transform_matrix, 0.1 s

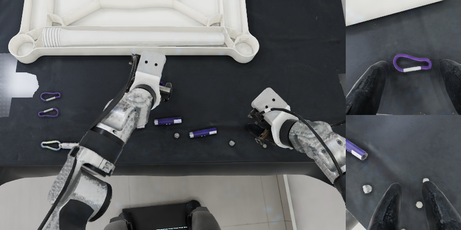R 297 -222 40, 43 36 -83, 63 -77 -1, 22. L 419 -12 23, 58 -24 -78, -37 -93 1, 59. Camera 149 -8 719, 26 -5 -96, -11 -99 3
right matrix: 0.643 0.634 0.430 0.297 0.522 -0.773 0.360 -0.222 0.561 -0.007 -0.828 0.040; gripper: 0.022
left matrix: 0.726 -0.367 0.582 0.419 -0.281 -0.930 -0.236 -0.012 0.628 0.008 -0.778 0.023; gripper: 0.059

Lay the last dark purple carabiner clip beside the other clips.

right matrix: 0.656 0.607 0.448 0.299 0.504 -0.794 0.339 -0.232 0.562 0.004 -0.827 0.041
left matrix: 0.725 -0.368 0.582 0.419 -0.281 -0.930 -0.237 -0.012 0.629 0.009 -0.778 0.023; gripper: 0.060
